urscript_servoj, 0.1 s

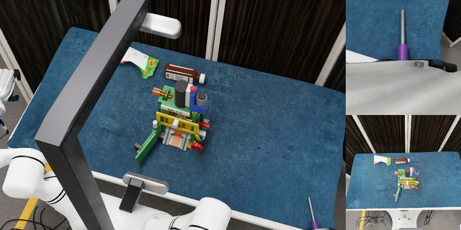R joints -7 -85 27 -88 -28 69 -7, 247 -565 8, 63 23 -74, 34 -94 0, 14, tips -13 82 137, -25 115 136, -27 81 80, -45 84 77, -63 89 72. L joints 15 -48 -31 -119 73 68 33, 314 492 270, 45 -10 -89, 88 20 43, 48, tips 12 71 142, 25 134 141, 30 85 81, 49 88 78, 67 93 74. Camera -295 -242 1502, 47 16 -87, 31 -95 0
servoj([-0.1171, -1.4863, 0.4656, -1.5431, -0.4871, 1.2059, -0.1268]) # right
rq_move(219) # right
set_thumb([-0.013, 0.082, 0.137]) # right
set_index([-0.025, 0.115, 0.136]) # right
set_middle([-0.027, 0.081, 0.080]) # right
set_ring([-0.045, 0.084, 0.077]) # right
set_little([-0.063, 0.089, 0.072]) # right
servoj([0.2689, -0.8402, -0.5332, -2.0738, 1.2748, 1.1899, 0.5784]) # left
rq_move(137) # left
set_thumb([0.012, 0.071, 0.142]) # left
set_index([0.025, 0.134, 0.141]) # left
set_middle([0.030, 0.085, 0.081]) # left
set_ring([0.049, 0.088, 0.078]) # left
set_little([0.067, 0.093, 0.074]) # left

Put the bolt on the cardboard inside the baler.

servoj([-0.1191, -1.4843, 0.4637, -1.5450, -0.4859, 1.2090, -0.1293]) # right
rq_move(255) # right
set_index([-0.025, 0.114, 0.135]) # right
rq_move(123) # left
